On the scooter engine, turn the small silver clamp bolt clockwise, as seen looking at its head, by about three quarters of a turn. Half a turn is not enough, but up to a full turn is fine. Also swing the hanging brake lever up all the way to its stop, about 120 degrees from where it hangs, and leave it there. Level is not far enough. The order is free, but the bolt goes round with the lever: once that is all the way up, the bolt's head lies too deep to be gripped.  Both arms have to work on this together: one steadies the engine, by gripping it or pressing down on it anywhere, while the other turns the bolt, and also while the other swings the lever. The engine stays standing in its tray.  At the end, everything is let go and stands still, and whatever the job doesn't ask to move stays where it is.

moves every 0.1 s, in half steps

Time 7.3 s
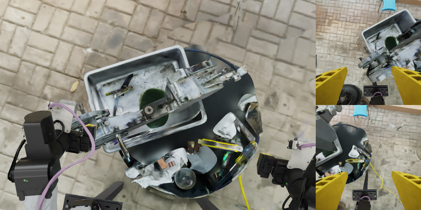C582 R584722246509588546599498483094 L438722271509587549598500483095

R470502500500496500460 L494504499498510504460
R440504503502490501460 L488506502499520508460
R417504501502488501475 L485508500497528512461
R410500501506490501494 L485510500495534511480
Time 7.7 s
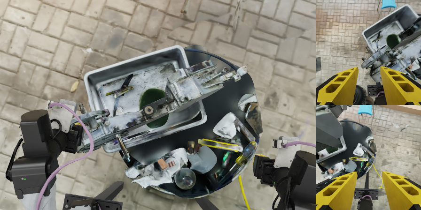C582 R574723246505589546600498492052 L436723272508587548597504476041

R415496501508494501500 L487510499495538511490
R420498503506496501500 L490506498496540509500
R421500506506498501500 L491502496498542510500
R421502506506498501500 L491498496501542509500
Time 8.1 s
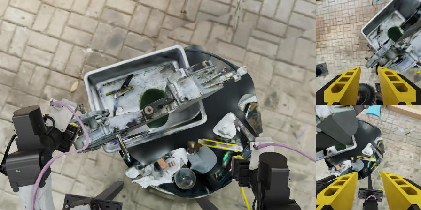C582 R558724247501588547600498501051 L433725272510589544591509460036

R421502506506498502500 L492498494501542507500
R423500506507498503500 L492500494501542507500
R423500508508498501500 L492502494500544504500
R421504512506498501500 L493502495500544504500
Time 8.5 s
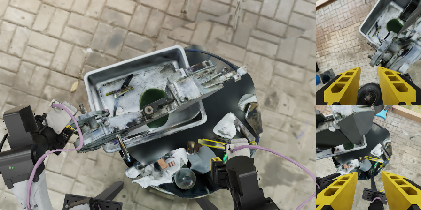C582 R544724246497587549600499509051 L429727272513590541582513444036

R418506513504498500500 L494506493501544503500
R418506515506498502500 L496510489499544502500
R418500515507498503500 L497512488500544500500
R419498516509498504500 L497516488499544497500
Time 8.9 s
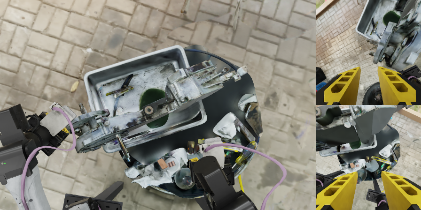C582 R530727246494588548599498516051 L426729271517591538570516430036

R418498515511498505500 L497520488497544497500
R415502516511496505500 L497522486498544495500
R442498514509500504500 L506516487499534493500
R441498516509500504500 L506516485499534491500
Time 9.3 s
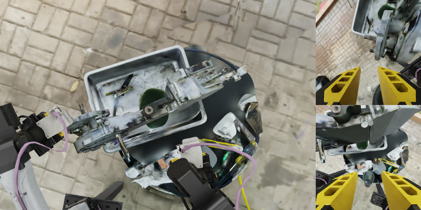C582 R518730247491587548598498521051 L423731271521591534556517419036

R434498517511498505500 L507516483499536491500
R413502515511492505500 L501520483499538491500
R435500514509496504500 L506518485498530490500
R435500516509496504500 L512510488498520488500
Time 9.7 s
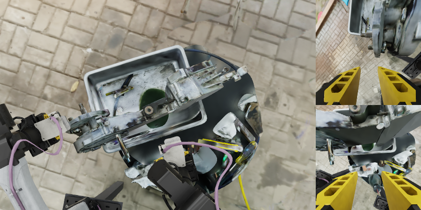C582 R507732248489587549597498526051 L421734270525591532544519412036

R431498514511496505500 L518504488498512488500
R412500512511492505500 L518502488497506488500
R434500511509494504500 L515502489497504488500
R434500513508496506500 L515500489497502488500
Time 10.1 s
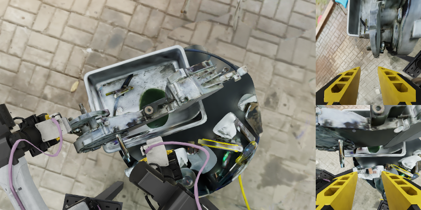C582 R496735248486586549595498531051 L422734270527591531541518411036

R429500513508496506500 L513500490496502489500
R416500512508492506500 L509502493497502492500
R430502511509494504500 L506502496
R443502511507496503500
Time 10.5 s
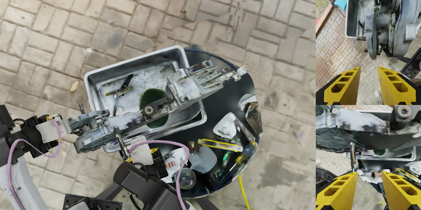C582 R485737249483585549593498536051 L423734269531590530541516410036

R450496509507498503500
R450494509508496506500
R456496507507496505500
R463498506506498502500
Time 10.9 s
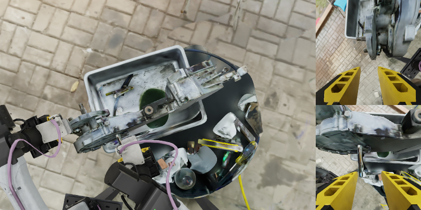C582 R480738249481584550592499538051 L423734269532590530541515410036

R466496507506498502500
R469496506506498502500
R472496503506498502500
R472496505506498502500
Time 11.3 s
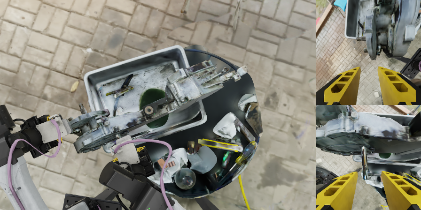C582 R476739250480584550592499539051 L423734269532590530541515410036

R472496505506498502500
R476494505506500502500
R482494506
R487492505506500502500
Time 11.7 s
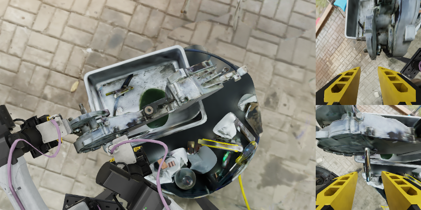C582 R474739250479584550592499540051 L423734269532590530541515410036

R489492504
R489492504
R489492504
R492494503
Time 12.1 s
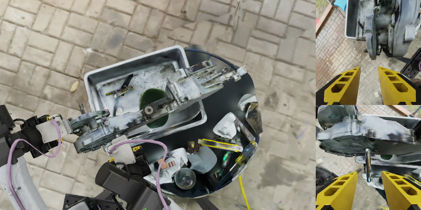C582 R473738250479583551591499540051 L423734269532590530541515410036

R494496504
hold
hold
hold
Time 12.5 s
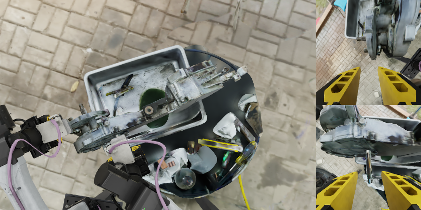C582 R473738251479583552592499540051 L423734269532590530541515410036

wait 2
R493512510 L506504501496496498500
R489524519500496500500 L513506499494494498500
R487530525 L520508500493494497500
R494528519 L515504500494496498500
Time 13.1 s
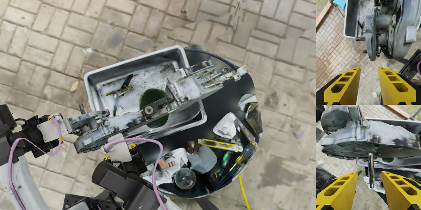C582 R470739252477582553591499541051 L424735269533590528543512411036

R497530516497494497500 L514504502494498498500
R502532516497494497500 L513506501
R500532515495494496500 L514508504494500498500
R501534513495494496500 L514508504494502499500
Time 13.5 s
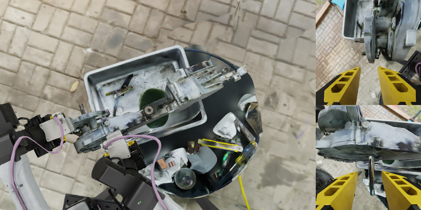C582 R469742255477581553591499542051 L426736269534590527544510411036

R499534513494494498500 L514506504494502499500
R501532513494494498500 L512506503
R502530512494496498500 L511506500496502500500
R503528508494496498500 L509504499
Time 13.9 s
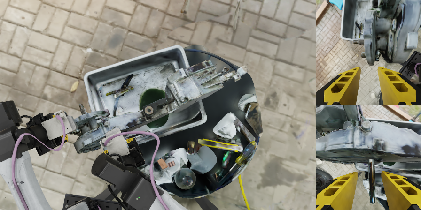C582 R468744256476581553590499543051 L427737269535590525543508410036

R505524504494496498500 L506504501
R506522502494496498500 L506502501
R508520501494496498500 L504502500
R508520501495498496500 L504500500
